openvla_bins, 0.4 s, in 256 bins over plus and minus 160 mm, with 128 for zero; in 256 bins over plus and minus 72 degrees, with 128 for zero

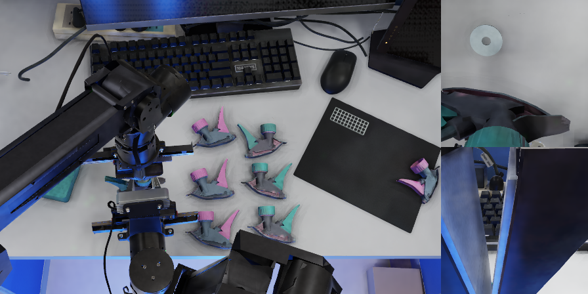R -130 57 819, -14 -89 43, 99 -10 11, 31. L -131 46 807, -8 45 89, 99 -9 14, 1. Camera 870, 7 -44 -90

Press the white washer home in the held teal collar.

128 128 128 128 128 128 53 128 130 133 128 128 128 0
